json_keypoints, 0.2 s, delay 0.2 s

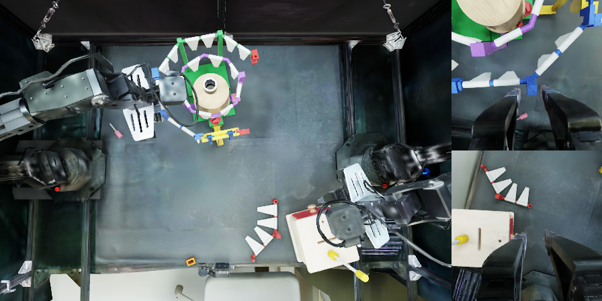R -94 -224 285, -15 43 -89, 95 31 -1, 19. L 129 153 237, 4 -25 -97, -98 -18 0, 23. Camera -20 6 857, 9 -2 -100, -1 -100 2
{"right": {"points": [-75.6, -275.2, 391.4, -112.8, -229.8, 284.9, -75.4, -217.5, 284.3]}, "left": {"points": [124.0, 183.5, 353.4, 108.1, 149.2, 237.5, 150.5, 157.1, 237.3]}}

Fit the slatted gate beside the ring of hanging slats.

{"right": {"points": [-95.3, -251.9, 382.5, -131.5, -214.4, 272.6, -93.3, -203.2, 271.1]}, "left": {"points": [118.9, 199.3, 374.6, 104.9, 160.3, 259.9, 147.9, 169.4, 259.9]}}
